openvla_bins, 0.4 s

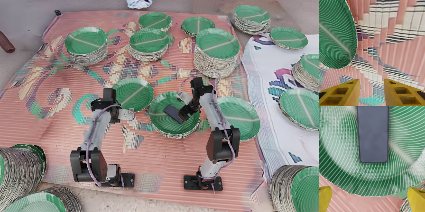R 158 32 956, -20 38 90, 69 -60 41, 87. L -231 54 945, 0 19 98, -6 98 -19, 27. Camera 982, 0 -57 -82

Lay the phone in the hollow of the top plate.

131 129 122 127 128 128 238 128 128 128 128 128 128 76
